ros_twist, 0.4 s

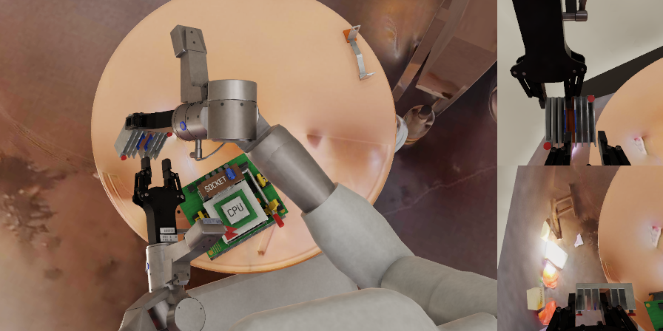R 465 110 267, 33 55 -76, -16 -77 -62, 29. L 403 106 221, 98 -18 -3, -16 -76 -62, 32. Camera 113 32 1304, 22 -7 -97, -30 -95 0

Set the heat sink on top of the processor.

right_twist: {linear: {x: -0.001, y: 0.000, z: 0.000}, angular: {x: 0.00, y: -0.01, z: 0.00}}
right_gripper: {position: 0.015}
left_twist: {linear: {x: 0.007, y: -0.002, z: -0.001}, angular: {x: 0.00, y: 0.00, z: 0.00}}
left_gripper: {position: 0.034}
